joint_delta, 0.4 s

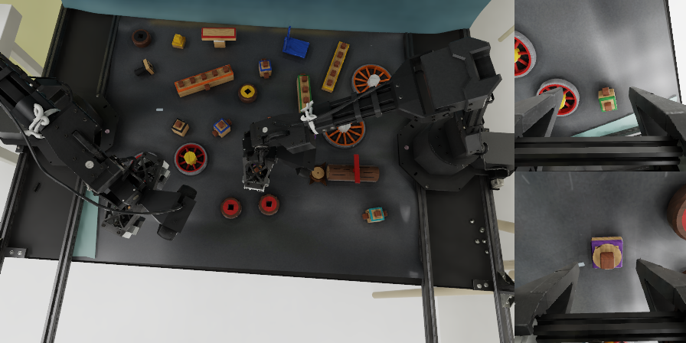R joints 9 29 0 0 61 -165, -77 -8 36, 0 1 -100, -100 9 0, 54. L joints -39 -3 21 0 73 -18, -202 206 162, 0 0 -100, -94 35 0, 63. Camera -307 -14 811, 27 1 -96, 7 -100 1

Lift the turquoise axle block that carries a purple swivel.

R500524507501479500501 L500500500500500500501
